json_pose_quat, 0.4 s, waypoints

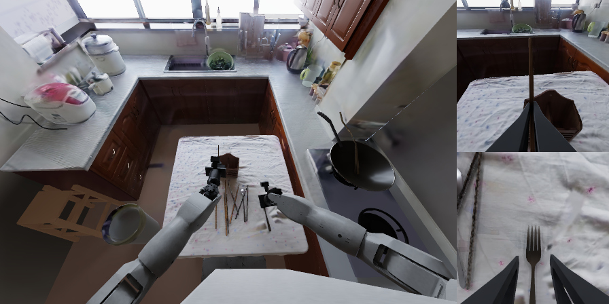R 433 -164 49, 17 3 -98, 15 -99 0, 40. L 596 108 255, 97 -10 -24, -10 -100 0, 5. Base. Head 0 55. Camera 161 58 963, 57 -1 -82, 0 -100 1
{"right": {"position": [0.433, -0.164, 0.049], "rotation": [0.006, -0.993, -0.077, -0.086], "gripper": 0.040}, "left": {"position": [0.596, 0.108, 0.255], "rotation": [0.032, 0.788, -0.038, 0.614], "gripper": 0.005}, "base": [0.000, 0.000, 0.000], "head": [0.000, 0.959]}

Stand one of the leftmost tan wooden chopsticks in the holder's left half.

{"right": {"gripper": 0.039}, "left": {"position": [0.662, 0.087, 0.293], "rotation": [0.059, 0.676, -0.046, 0.733], "gripper": 0.000}}
